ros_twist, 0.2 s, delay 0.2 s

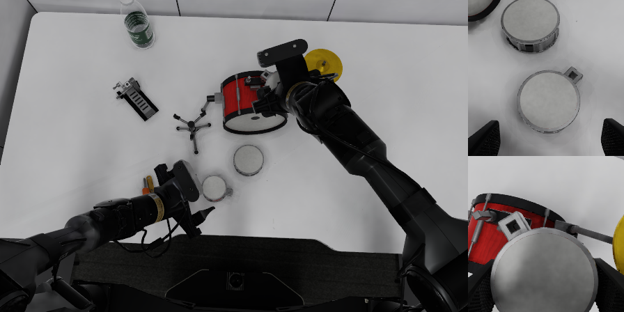R 419 -59 211, 52 15 -84, 38 -92 7, 67. L 231 101 61, 35 -53 -77, -84 -55 -1, 75. Camera 100 16 864, 27 2 -96, 6 -100 0

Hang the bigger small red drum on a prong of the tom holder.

right_twist: {linear: {x: 0.008, y: 0.003, z: -0.024}, angular: {x: 0.00, y: 0.00, z: 0.00}}
right_gripper: {position: 0.026}
left_twist: {linear: {x: 0.000, y: 0.000, z: 0.000}, angular: {x: 0.00, y: 0.00, z: 0.00}}
left_gripper: {position: 0.075}
